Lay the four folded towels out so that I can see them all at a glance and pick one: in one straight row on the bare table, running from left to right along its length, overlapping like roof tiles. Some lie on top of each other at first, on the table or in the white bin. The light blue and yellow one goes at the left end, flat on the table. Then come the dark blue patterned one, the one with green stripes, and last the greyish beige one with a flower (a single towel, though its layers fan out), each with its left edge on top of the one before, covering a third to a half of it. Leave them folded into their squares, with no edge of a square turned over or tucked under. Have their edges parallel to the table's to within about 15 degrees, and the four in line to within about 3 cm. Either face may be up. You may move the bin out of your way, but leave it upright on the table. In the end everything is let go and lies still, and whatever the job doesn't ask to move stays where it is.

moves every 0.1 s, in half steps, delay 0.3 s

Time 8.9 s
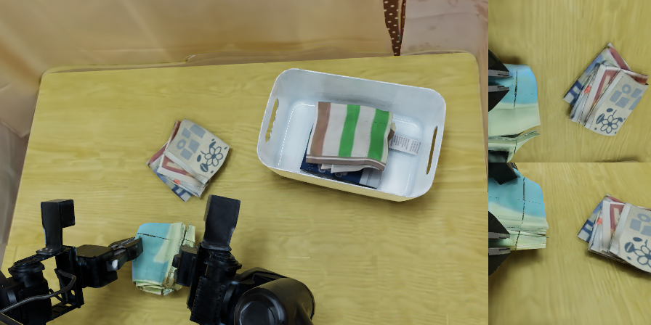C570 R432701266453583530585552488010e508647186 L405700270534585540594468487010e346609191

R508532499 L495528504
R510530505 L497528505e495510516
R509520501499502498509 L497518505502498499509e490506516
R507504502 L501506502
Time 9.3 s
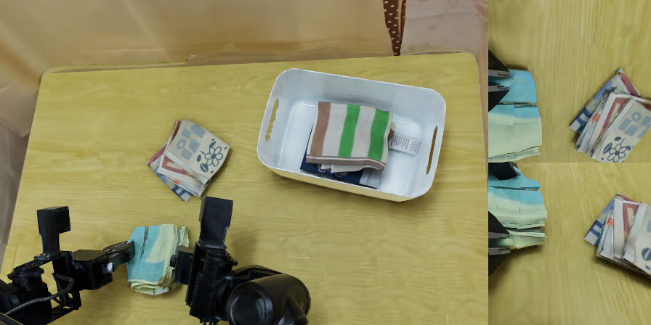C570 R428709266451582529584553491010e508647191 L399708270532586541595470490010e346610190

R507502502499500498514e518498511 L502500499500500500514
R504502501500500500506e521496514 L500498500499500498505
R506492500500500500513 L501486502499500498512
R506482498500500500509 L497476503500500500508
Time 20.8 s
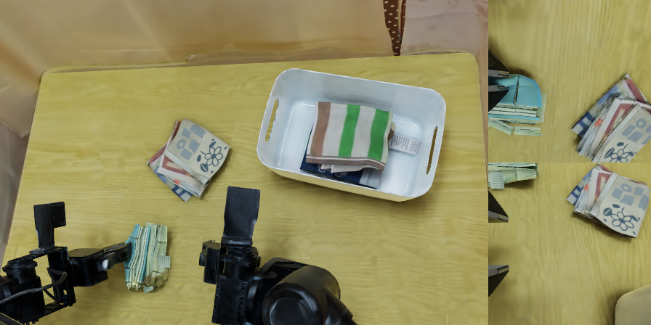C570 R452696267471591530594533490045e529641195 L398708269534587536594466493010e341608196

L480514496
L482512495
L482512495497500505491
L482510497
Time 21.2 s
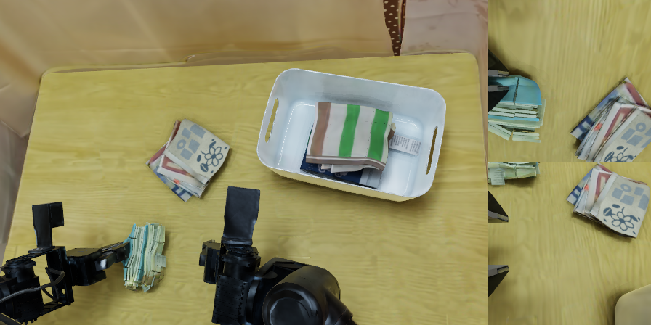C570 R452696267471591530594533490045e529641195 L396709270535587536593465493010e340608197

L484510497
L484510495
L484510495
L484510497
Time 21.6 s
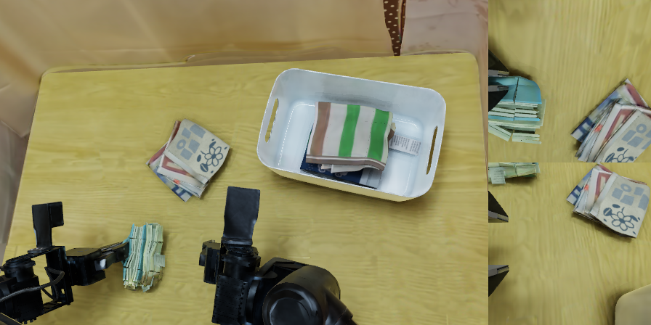C570 R452696267471591530594533490045e529641195 L396709270535587536593465493010e340608197

L486510496
L486508496
L486508496
L492490494498500507491
L498472494498500507491
L512458492
L518452498501500502491
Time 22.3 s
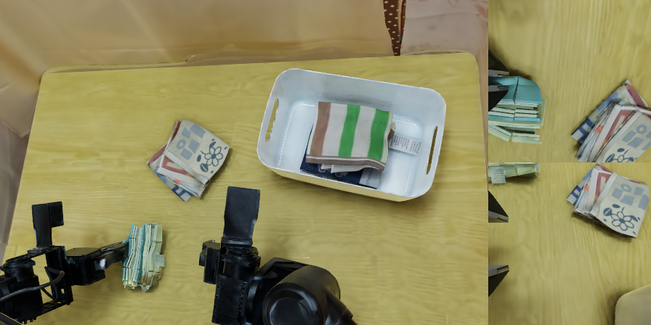C570 R452696267471591530594533490045e529641195 L395709270534587535594466493010e340607197

L523448499
L530444501
L534442500
L536440501
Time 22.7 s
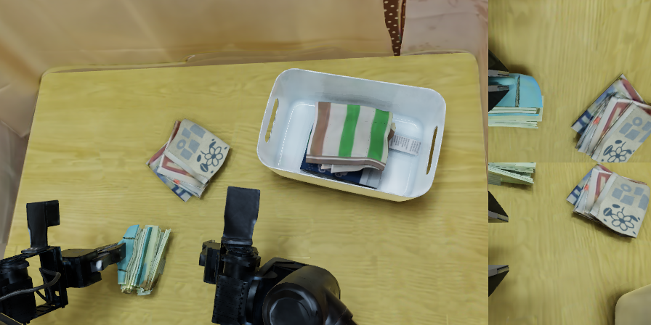C570 R452696267471591530594533490045e529641195 L397702268531589534595470493010e339604195

L538442500
L539446502
L542454501
L547458502
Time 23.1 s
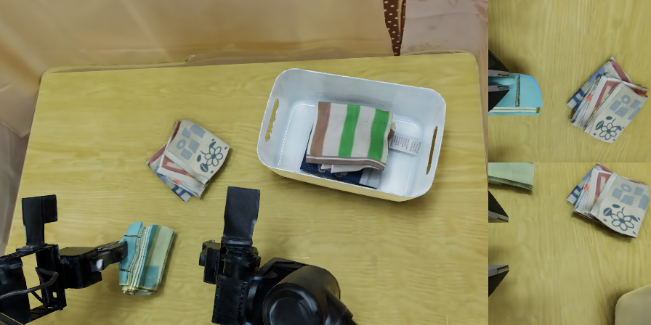C570 R452696267471591530594533490045e529641195 L404691268531589534595470493010e339603194

L551466500
L546476500
L540482500
L523488501
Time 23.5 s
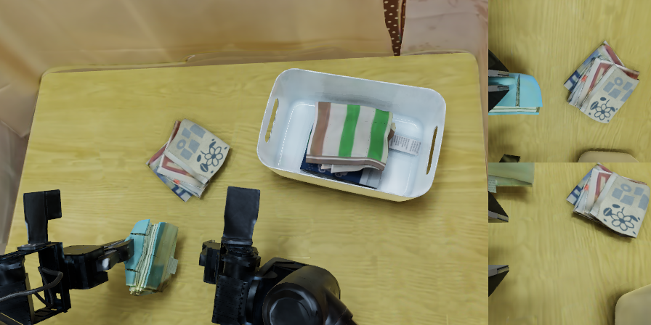C570 R452696267471591530594533490045e529641195 L412683268530589534595471493010e340605194

L520490502
L519490500
L523488501
L519490500
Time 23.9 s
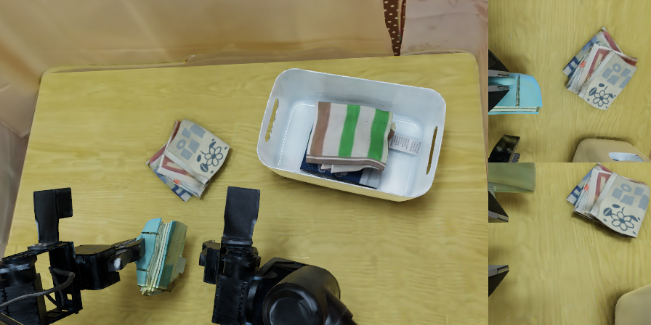C570 R452696267471591530594533490045e529641195 L417680267530589535595470493010e343609195

L517492501
L515492500
L515490501
L515492501
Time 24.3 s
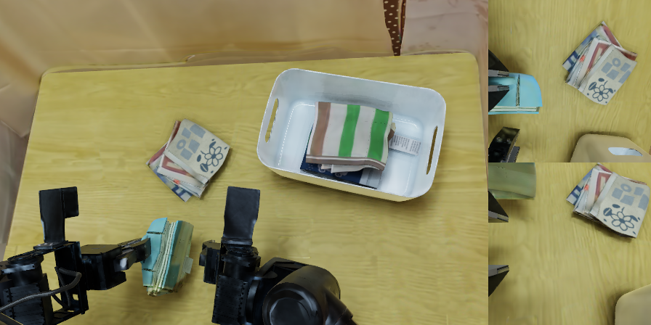C570 R452696267471591530594533490045e529641195 L420679267530589535595470493010e344611195

L511494501
L506494500
L503496501
L503496501
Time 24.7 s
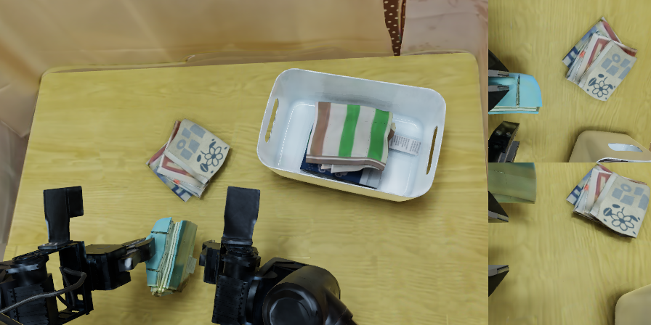C570 R452696267471591530594533490045e529641195 L423678267531589535595470493010e345613196

L503496501
L503496501
hold
hold
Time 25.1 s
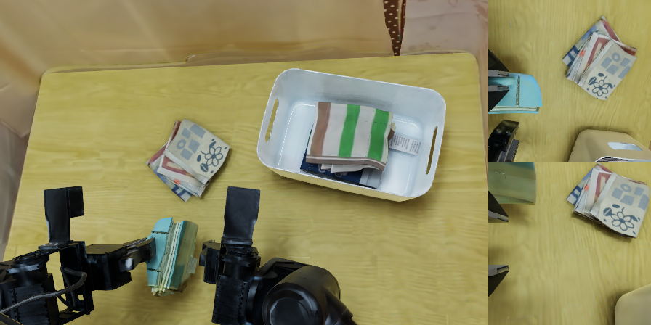C570 R452696267471591530594533490045e529641195 L423678267531589535595470493010e345613196

hold
hold
hold
hold
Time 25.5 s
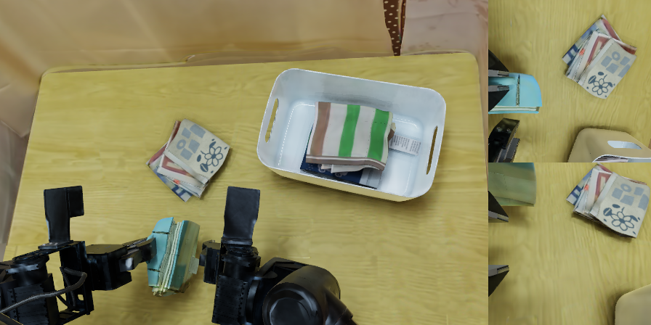C570 R452696267471591530594533490045e529641195 L423678267531588535595469493010e345613196

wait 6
L506512500500496500491
L511526501499492498491
L515532501499490498491
L515532501499492498491
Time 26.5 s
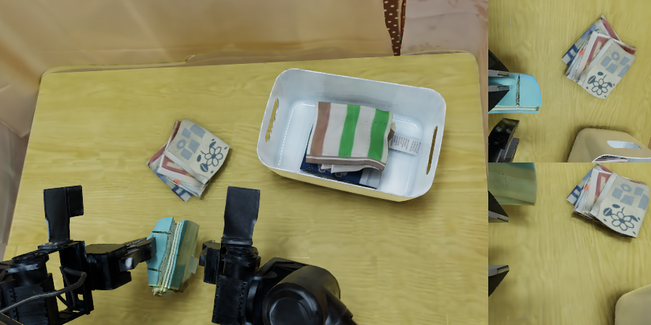C570 R452696267471591530594533490045e529641195 L423678267531588535595469494010e346614195

L486534502499494498491e490492501
L453540505e472470503
L454532500
L449530500
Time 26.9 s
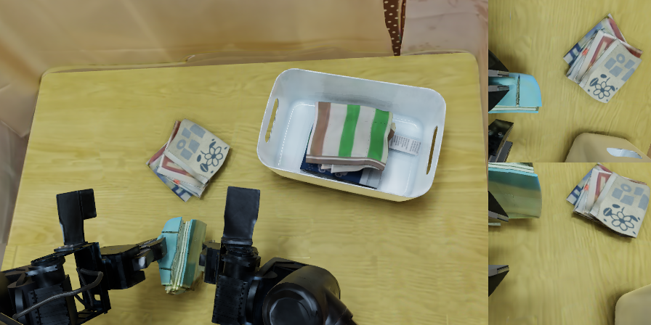C570 R452696267471591530594533490045e529641195 L426684268531588537595467499010e349616193

L442534502
L427542501
L451526499
L454530500
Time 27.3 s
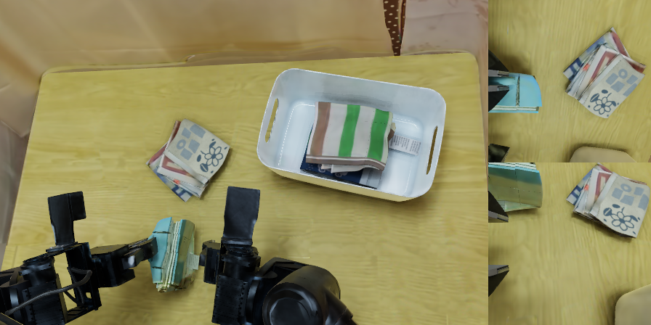C570 R452696267471591530594533490045e529641195 L417690269531588537594466500010e345612194

L448542502
L437548501
L445542499
L452536501
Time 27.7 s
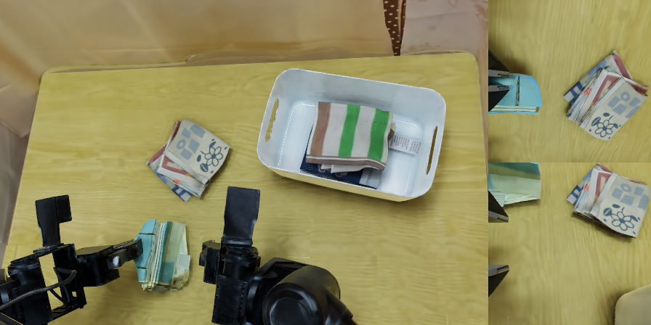C570 R452696267471591530594533490045e529641195 L408696269531588537594467500010e342607194

L460530500
L466524500
L479516500
L481514500
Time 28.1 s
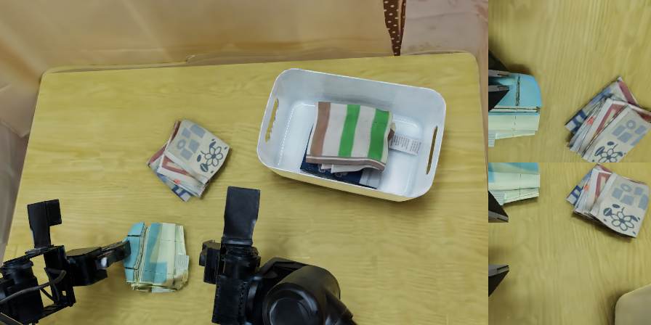C570 R452696267471591530594533490045e529641195 L398704269530588537594467500010e340606195

L482512502
L482512502
L486510502
L486510502
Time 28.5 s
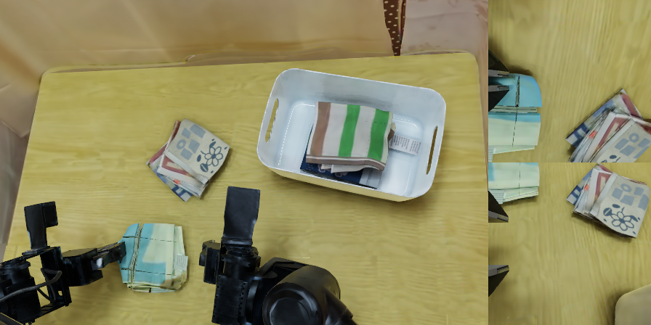C570 R452696267471591530594533490045e529641195 L394707269530588536595467501010e340606195

L487510504
L486508502
L488508502
L490506503
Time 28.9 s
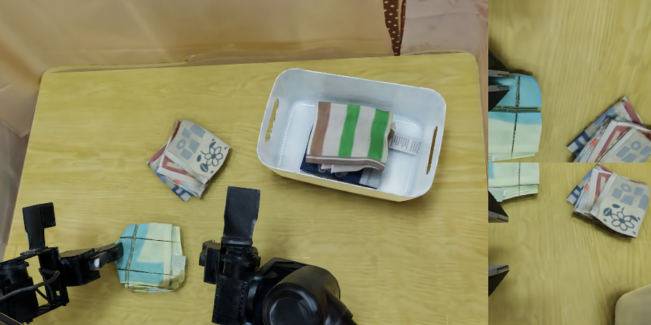C570 R452696267471591530594533490045e529641195 L392709269530588536595467501010e340606196

L494504502
L496502501
L496502499
L496502499
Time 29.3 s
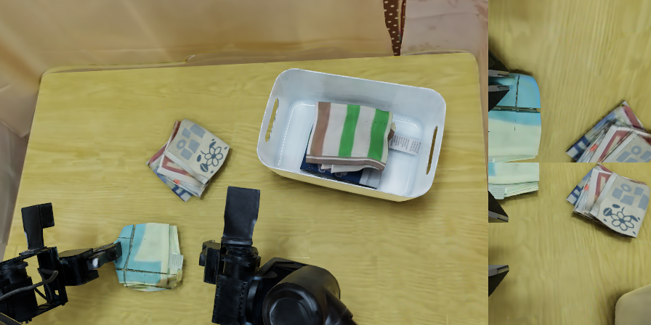C570 R452696267471591530594533490045e529641195 L391710269530588536595467501010e339606196

L496502501
hold
hold
hold
hold
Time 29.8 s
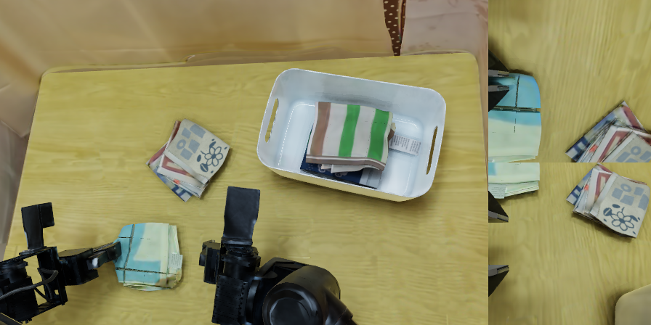C570 R452696267471591530594533490045e529641195 L390710270530588537595468500010e339606196

hold
L500500500499500498514
hold
L500498500500498500507
hold
R507492502 L500468500499500498518
R512484505 L496438499499500498519
R513486506 L492450501501500502513
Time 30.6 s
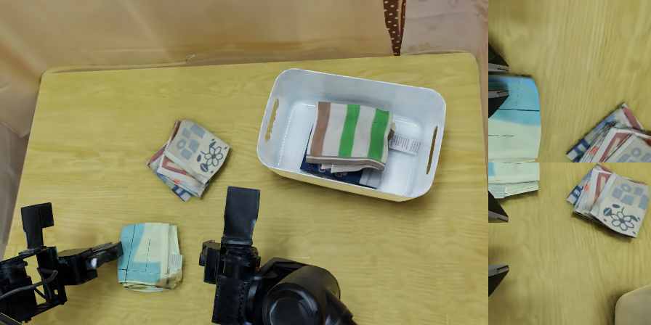C570 R452696267471591530594533490045e529641195 L390710270530588537595468500020e339605196

R521486514503502497500 L516464510501502502509
R531482519505504496500 L543462517502504499506
R529484518503504497500 L543464522504504499500
R530486520503504497500 L547474523502504499500
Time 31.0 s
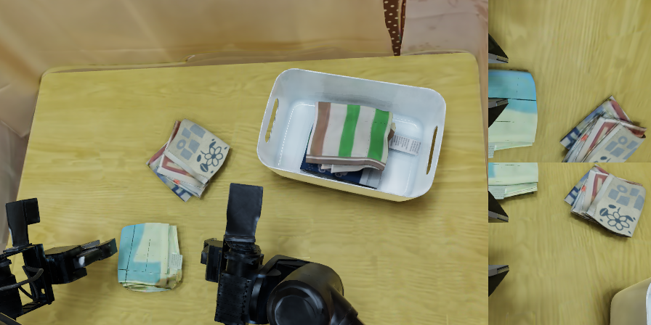C570 R454694267472591531594533490045e530641195 L390701270529588537595468501039e337601195

R535486522506504498500 L559478527502506499500
R540484525505504496500 L572474534503506497500
R524490515 L547484521
R523488518504502499500 L547484521503504497500
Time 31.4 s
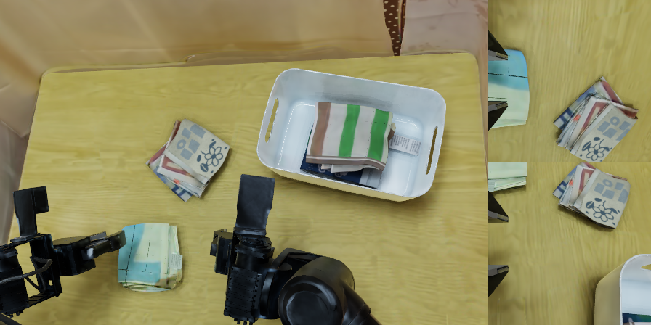C570 R459690271474590534594531488045e533639196 L398696274529588537595469498043e337604198

R531486519506504498500 L556482524502506499500
R540482525507504496500 L571474532504506499500
R524490515 L547482521e520536517
R523490518504502499500 L549480520503504497500
